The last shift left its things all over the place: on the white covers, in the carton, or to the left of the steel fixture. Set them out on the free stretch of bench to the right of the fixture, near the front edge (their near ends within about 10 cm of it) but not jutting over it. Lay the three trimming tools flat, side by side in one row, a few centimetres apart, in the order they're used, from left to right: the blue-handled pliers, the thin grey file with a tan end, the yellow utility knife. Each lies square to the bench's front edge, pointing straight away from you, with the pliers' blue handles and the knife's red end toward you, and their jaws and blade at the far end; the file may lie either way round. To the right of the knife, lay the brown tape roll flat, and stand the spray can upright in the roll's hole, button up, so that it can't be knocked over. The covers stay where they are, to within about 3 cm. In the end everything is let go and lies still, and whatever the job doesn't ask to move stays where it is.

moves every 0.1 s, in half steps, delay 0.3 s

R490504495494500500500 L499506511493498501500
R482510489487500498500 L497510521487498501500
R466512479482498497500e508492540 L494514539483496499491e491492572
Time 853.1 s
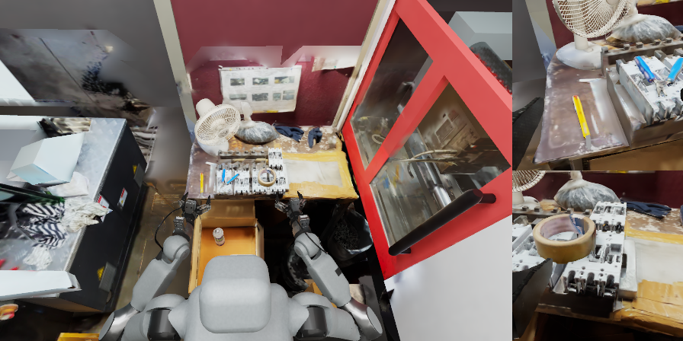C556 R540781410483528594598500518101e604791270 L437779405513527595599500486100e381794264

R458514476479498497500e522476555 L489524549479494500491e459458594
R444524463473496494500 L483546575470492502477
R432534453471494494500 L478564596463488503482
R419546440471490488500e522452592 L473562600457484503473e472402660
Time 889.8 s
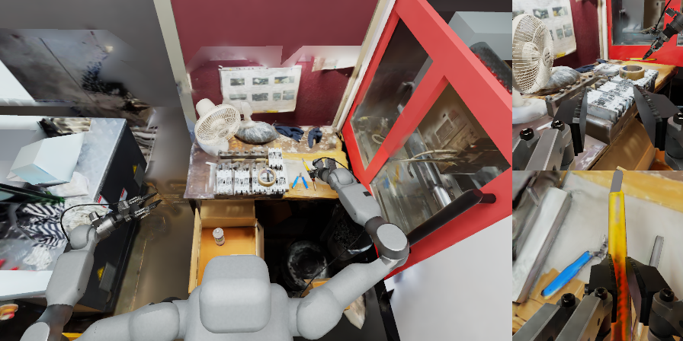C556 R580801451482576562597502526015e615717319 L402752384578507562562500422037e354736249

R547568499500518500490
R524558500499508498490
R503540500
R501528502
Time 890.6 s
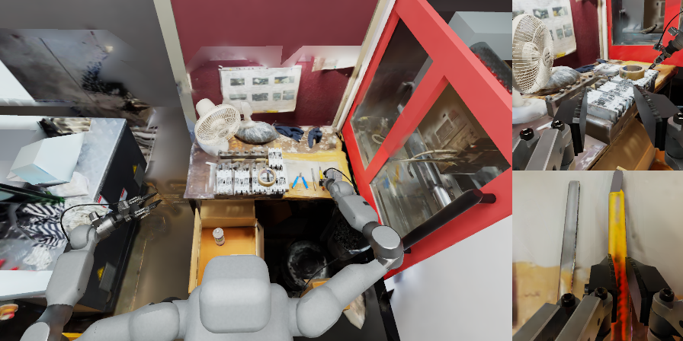C556 R598821451497577564600501503015e615724321 L402752384578507562562500422037e354736249

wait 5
R500500500500500500524
R500500500500500500524
R499484493500500500521
R499468487500500500507
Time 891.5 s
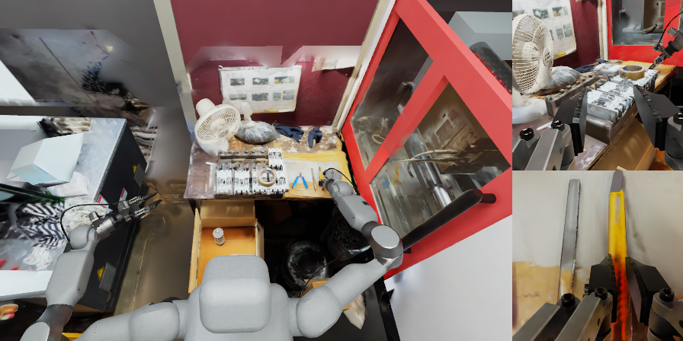C556 R597821452497577564600501503017e615724321 L402752384578507562562500422037e354736249

R497438479
R492420472
R450408479500494500500
R410408485496488498500
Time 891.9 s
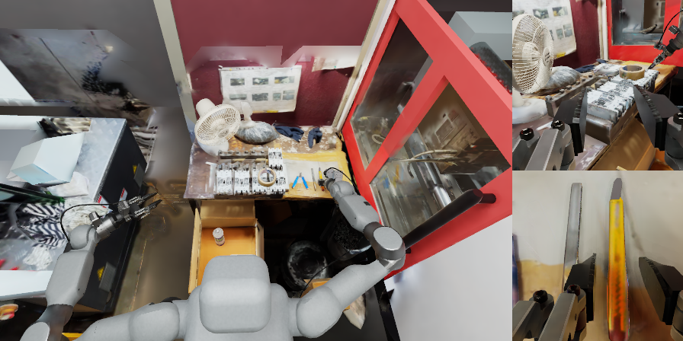C556 R598816449498577564600501503037e616722318 L402752384578507562562500422037e354736249

R380416490496484498500
R373424491499482498500
R371434485497480500500
R372436484498480501500
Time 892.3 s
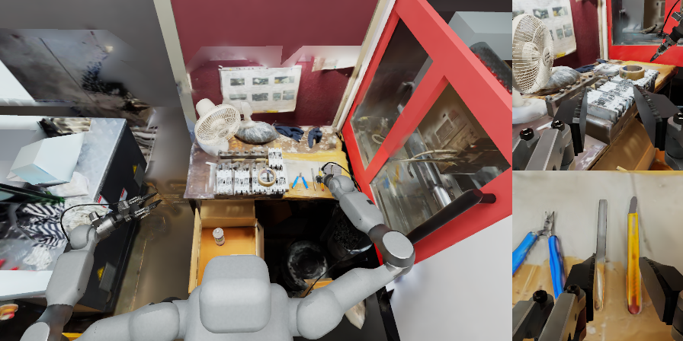C556 R585799445495579562600500508037e618717315 L402752384578507562562500422037e354736249

R371438485498480501500e473454524
R371444482498480501500e468450528
R378448481499480498500
R384454482497482497500
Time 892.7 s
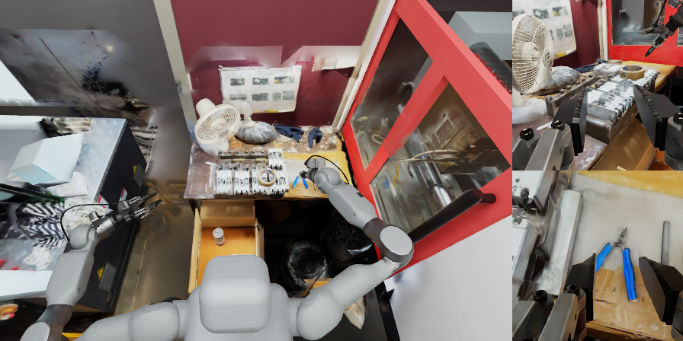C556 R559787442486580559598502521037e614711319 L402752384578507562562500422037e354736249

R395468485497484497500
R407478491499484498500e455456531
R445506498497490500500e462462523
R477522507
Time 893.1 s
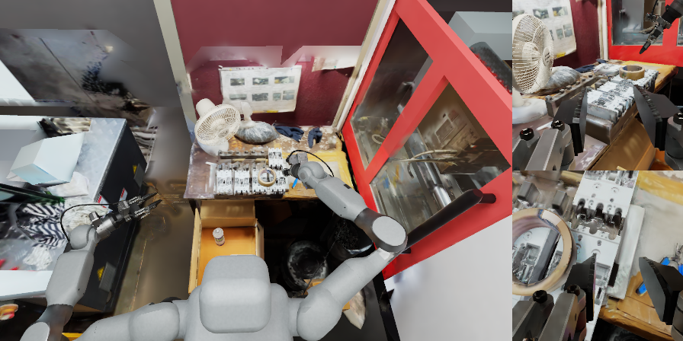C556 R536779439480581555594501533037e607703325 L402752384578507562562500422037e354736249

R501520507
R501508502
hold
hold
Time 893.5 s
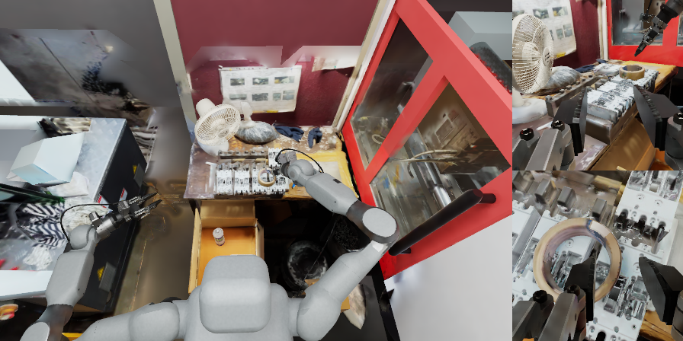C556 R528781439478582553593502537037e601698329 L402752384578507562562500422037e354736249

R500512503
R498526507
R498542510e479492516
R499548511e475488519
R504544510
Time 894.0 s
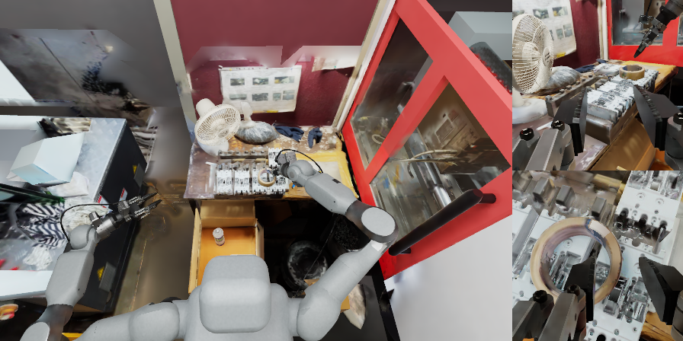C556 R528783440477581553593502537037e600699330 L402752384578507562562500422037e354736249

R502538511
R499530508
R500522506e481488511
R501510504e484484506
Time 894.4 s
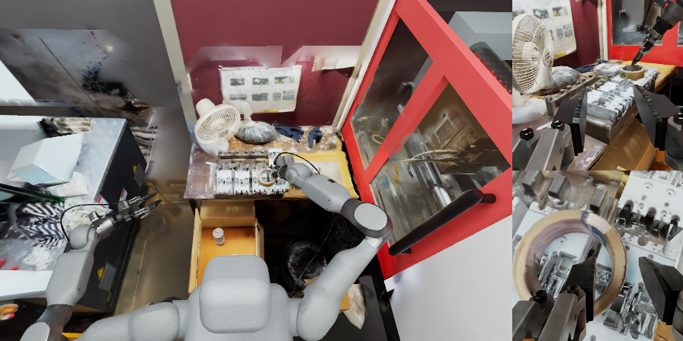C556 R527791442477582553593502537037e597698333 L402752384578507562562500422037e354736249

R506502500
R504498502500500497463
R500498500502500499463
R500500500500500500473
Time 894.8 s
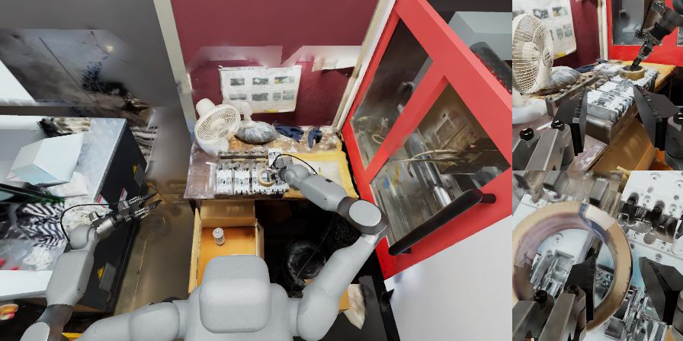C556 R527794443478582553593501537037e594697335 L402752384578507562562500422037e354736249

R502500499500500500490
R502500499500500500490
R502500499500500500490
R500486500
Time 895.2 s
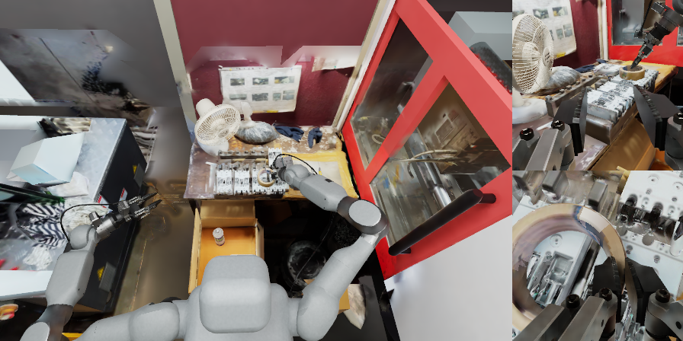C556 R527794443478582553593501537011e594697335 L402752384578507562562500422037e354736249

R500474500
R500454503
R498440501e493462485
R497432503e488454484
R498436504
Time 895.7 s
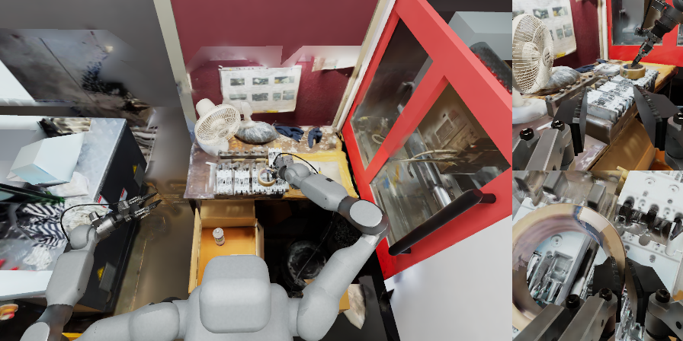C556 R527791443478582552593501537011e594695333 L402752384578507562562500422037e354736249

R500464503
R500484503
hold
hold
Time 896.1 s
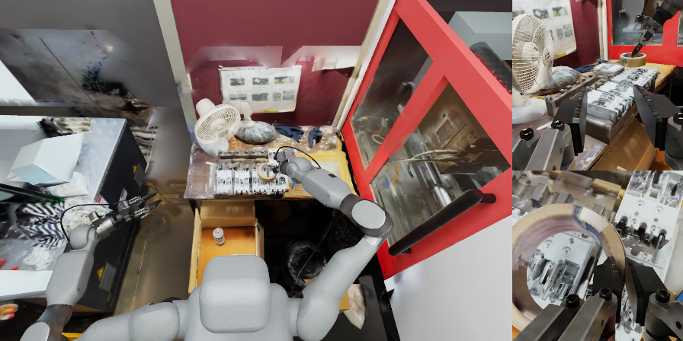C556 R527779443478582553593501537011e593689331 L402752384578507562562500422037e354736249

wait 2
R504484502
R511470501500502500490
R545472509500508500490
R576484514500512500490e506478479
R607508516500516500490e514488477
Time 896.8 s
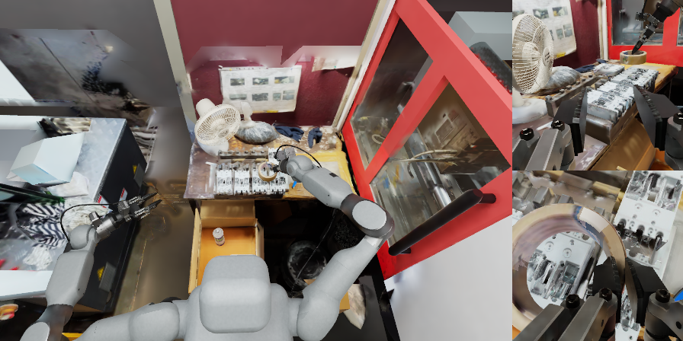C556 R528777443478582553593501537011e594688329 L402752384578507562562500422037e354736249

R624522517499518498490
R632534515497520500490
R632536515499522498490
R632540512499520498490
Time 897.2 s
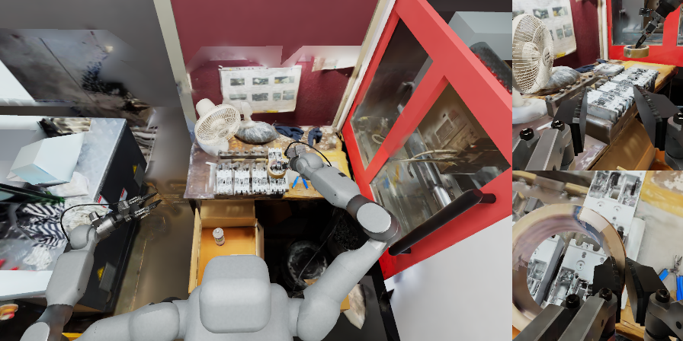C556 R545777445483582554596501528011e597686326 L402752384578507562562500422037e354736249

R631540511500520500490
R634542511500520500490e519518491
R631544508500520500490e515516495
R633544507500520497490
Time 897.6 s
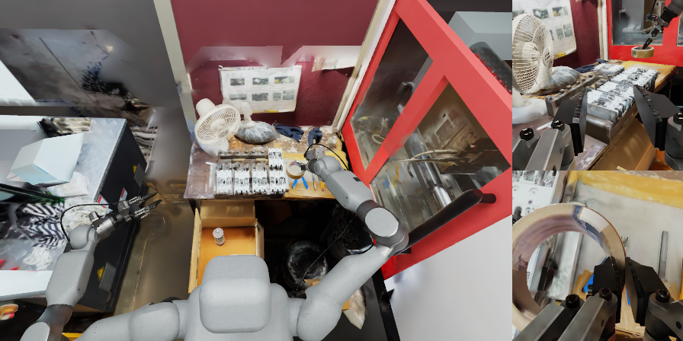C556 R571784447490583555599501515011e603691323 L402752384578507562562500422037e354736249

R634548505500520497490
R632550502500518500490
R632548499502518499490
R635552497502520499490
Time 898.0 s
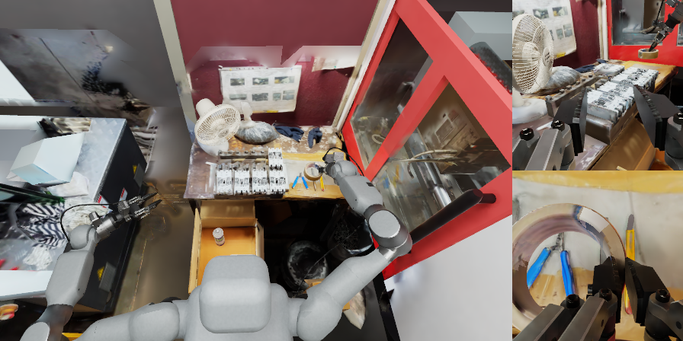C556 R596793449498583556600501502011e606696322 L402752384578507562562500422037e354736249

R628558495502518499490
R601566494502514499490
R574570494502510499490
R537562494
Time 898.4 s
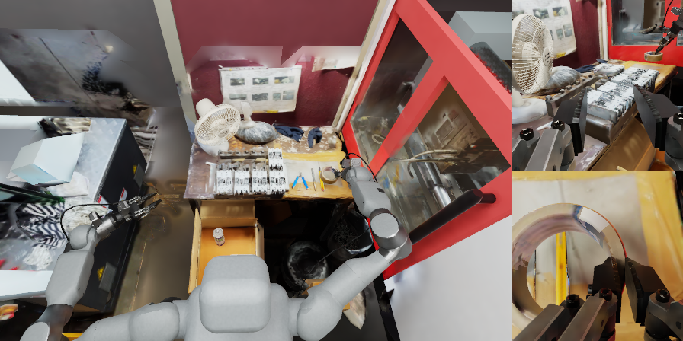C556 R620803449504582557600502490011e609703322 L402752384578507562562500422037e354736249

R517550498
R504532502
R501522502
R498508504
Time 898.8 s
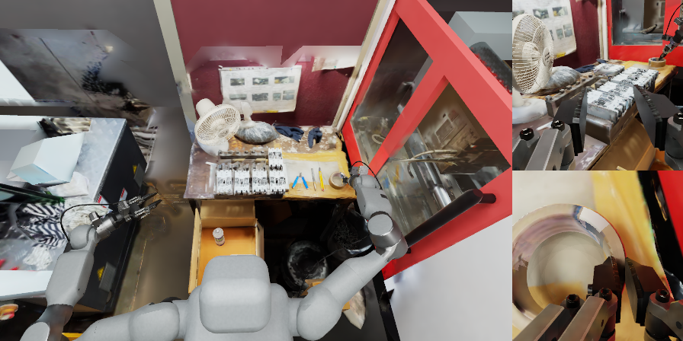C556 R630815447507582557599501486011e609709325 L402752384578507562562500422037e354736249

R498502504
R498498504
R498498504
R498498504
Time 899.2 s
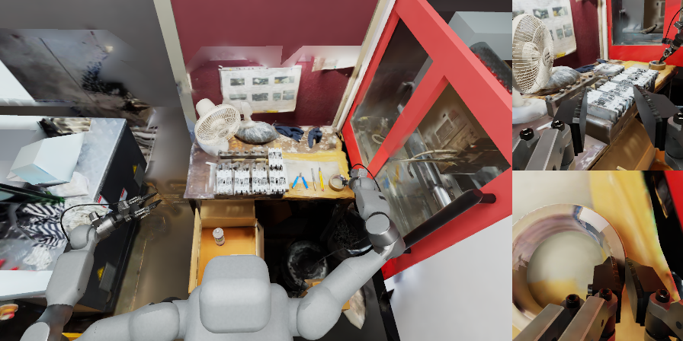C556 R630818447507582556599501486011e609711326 L402752384578507562562500422037e354736249

hold
hold
hold
hold
R500500500500500500528
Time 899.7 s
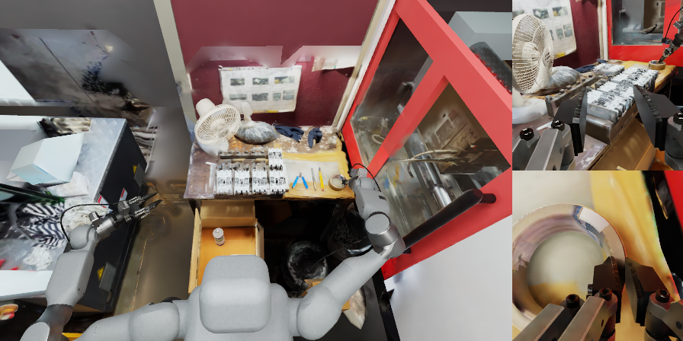C556 R630818448507582557599501486011e609711326 L402752384578507562562500422037e354736249

R500500500500500500528
R499482493500500500524
R498466489500500500508
R486444475
R474436464499496498500
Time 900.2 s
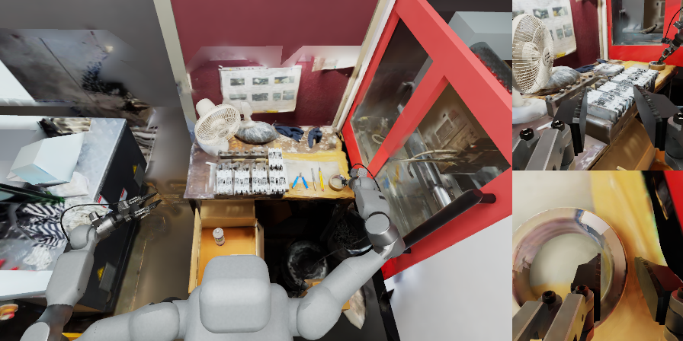C556 R629816448507582557599501486036e610710324 L402752384578507562562500422037e354736249

R425458456500488500500
R387488449502482499500
R360520442500476500500
R358530443501476502500
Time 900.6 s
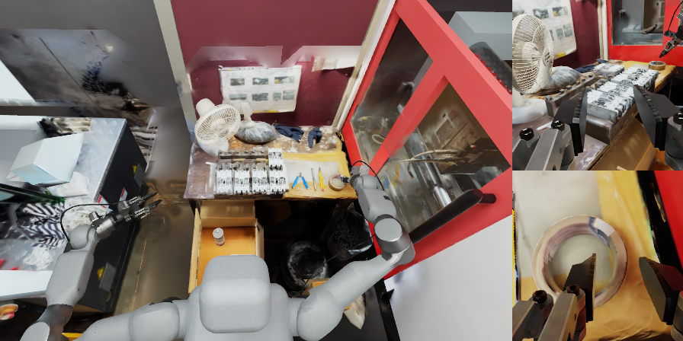C556 R624804443507581558599500488038e613704317 L402752384578507562562500422037e354736249

R362534442501478502500
R365536439501478502500
R366536437501478502508e518528481
R369536434501478502508e519534486
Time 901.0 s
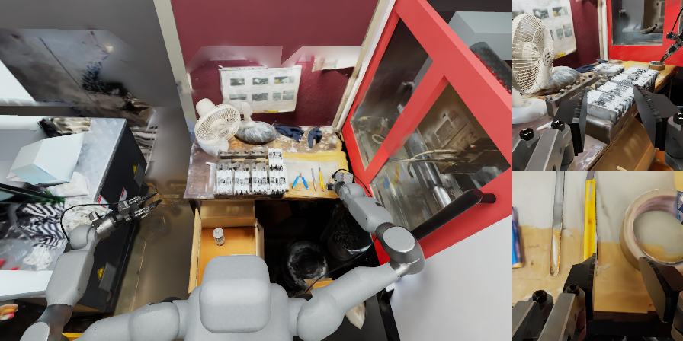C556 R598808433498580560600500503038e617702310 L402752384578507562562500422037e354736249

R366534434503478503513
R366532434503478503509
R369534428503478503512
R369532428504478502508e499526517
